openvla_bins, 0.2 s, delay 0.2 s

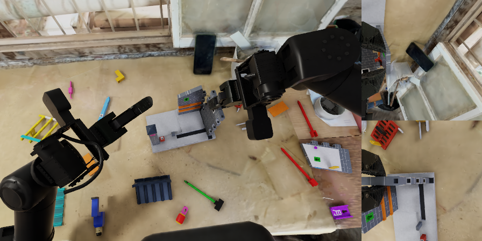R 115 -45 647, -22 18 96, -96 14 -25, 14. L -91 -49 551, 54 -51 67, 62 -29 -72, 30. Camera 718, 0 -40 -91

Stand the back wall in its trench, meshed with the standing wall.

123 129 127 131 138 125 0 128 128 128 128 128 128 82
